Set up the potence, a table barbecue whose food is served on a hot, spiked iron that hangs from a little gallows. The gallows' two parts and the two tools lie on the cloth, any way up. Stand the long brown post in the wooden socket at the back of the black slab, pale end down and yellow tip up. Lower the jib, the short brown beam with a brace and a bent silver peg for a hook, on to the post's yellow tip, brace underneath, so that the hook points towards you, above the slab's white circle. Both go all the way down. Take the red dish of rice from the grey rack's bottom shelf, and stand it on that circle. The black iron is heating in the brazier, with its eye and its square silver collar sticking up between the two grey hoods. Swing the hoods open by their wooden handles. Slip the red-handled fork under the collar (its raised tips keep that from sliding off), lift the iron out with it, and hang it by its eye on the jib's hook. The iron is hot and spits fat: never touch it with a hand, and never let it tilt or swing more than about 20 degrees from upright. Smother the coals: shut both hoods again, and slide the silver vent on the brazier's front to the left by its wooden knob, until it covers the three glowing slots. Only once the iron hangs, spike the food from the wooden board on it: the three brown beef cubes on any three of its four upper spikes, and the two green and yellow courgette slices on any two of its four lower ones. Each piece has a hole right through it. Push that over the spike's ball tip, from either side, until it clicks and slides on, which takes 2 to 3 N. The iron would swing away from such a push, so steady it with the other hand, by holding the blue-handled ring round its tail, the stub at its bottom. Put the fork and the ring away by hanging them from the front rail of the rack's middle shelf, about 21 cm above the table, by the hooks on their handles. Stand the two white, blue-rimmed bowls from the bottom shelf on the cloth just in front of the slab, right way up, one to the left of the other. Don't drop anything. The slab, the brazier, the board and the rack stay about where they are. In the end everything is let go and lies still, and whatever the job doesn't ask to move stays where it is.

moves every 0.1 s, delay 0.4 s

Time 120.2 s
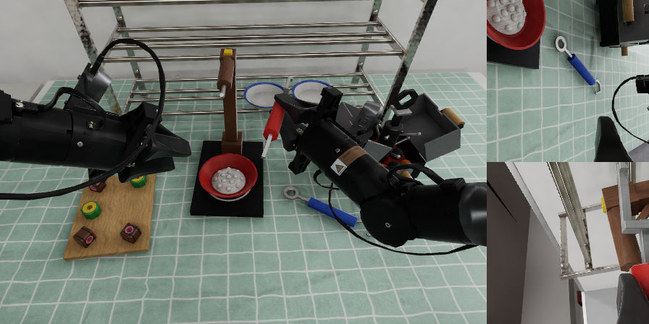C546 R514571347445496583480598491020 L478572319564564543571430498030

R526510499500506481490 L464509492509492516500
R532514497500506478490 L457510490511491519500
R533516495499506476490 L454509490512491520500
R533517494499505476490 L454507491512491520500
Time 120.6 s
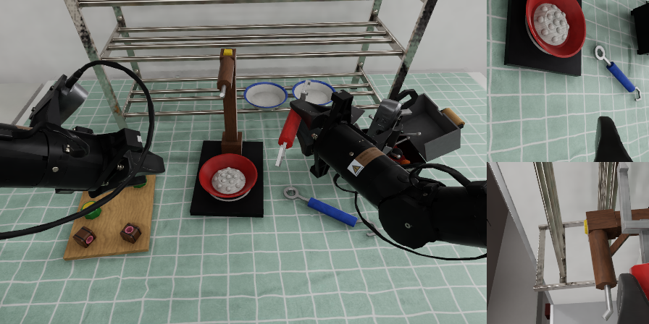C546 R520574347449504586496600493020 L470576317552570550581442497030

R533517492498504475490 L455505491513492521500
R533518492498503475490 L456503490513492521500
R532518492497502475490 L457502490513492521500
R531519492497501475490 L459500490513492520500
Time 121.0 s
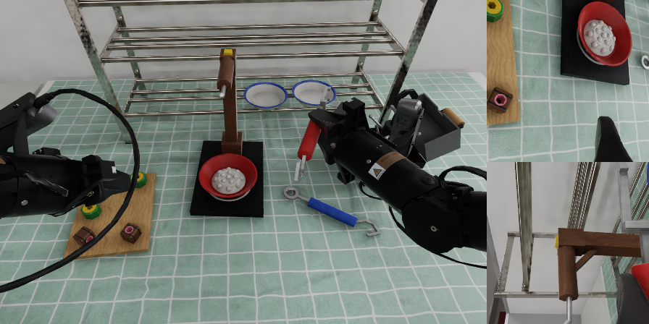C546 R530579345456516588520598492020 L456580312532572561592462497030

R531519491497501476490 L462498491513493519500
R531519490496500476490 L470497494511495514500
R531518490495499476490 L479497496509496510500
R530517492495499476490 L489496499506498506500
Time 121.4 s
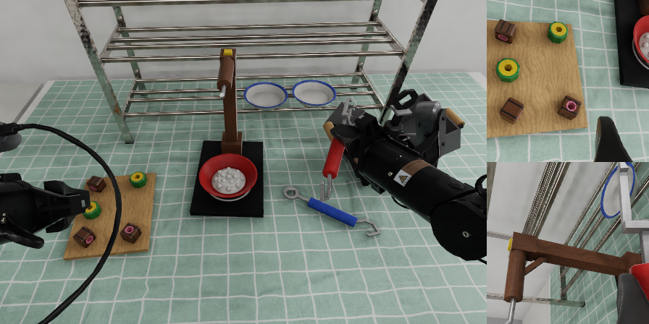C546 R540584342463530588546588489020 L443582309511569571599485499030

R528517493495498476490 L495497501504498503500
R527516495494496476490 L497497502503499501500
R527515496493496476490 L499497502503499500500
R527512499493495476490 L500497502503500499500
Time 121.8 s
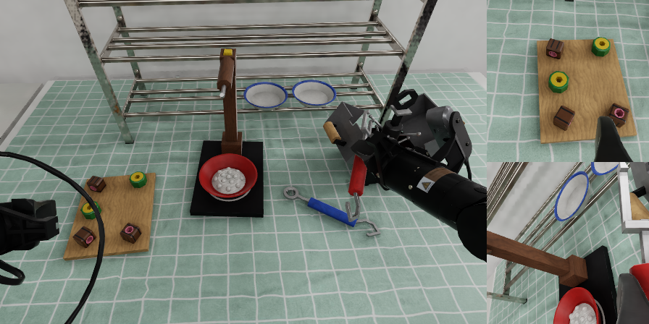C546 R550590339472542586567573487020 L435582306499564577600499503030

R526508503494494476490 L500497502503499499500
R527505507494493478490 L500498501503499499500
R527505509493492478490
R529506512491491478490
